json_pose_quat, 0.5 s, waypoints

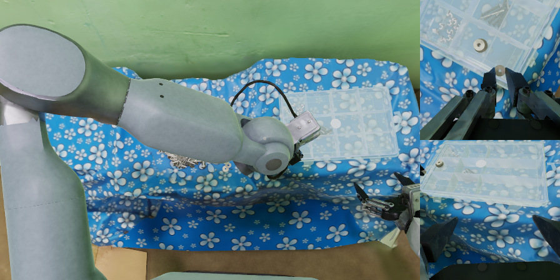R 294 -329 105, 78 22 -59, 26 -97 -3, 101. L 378 -139 101, 27 -32 -91, -86 -51 -8, 15. Camera 140 2 873, 31 9 -95, 2 -100 -9
{"right": {"position": [0.294, -0.329, 0.105], "rotation": [0.072, -0.885, -0.108, -0.447], "gripper": 0.101}, "left": {"position": [0.378, -0.139, 0.101], "rotation": [0.071, 0.846, -0.489, 0.203], "gripper": 0.015}}

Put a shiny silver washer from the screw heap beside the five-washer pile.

{"left": {"position": [0.378, -0.153, 0.096], "rotation": [0.073, 0.842, -0.492, 0.208], "gripper": 0.010}}
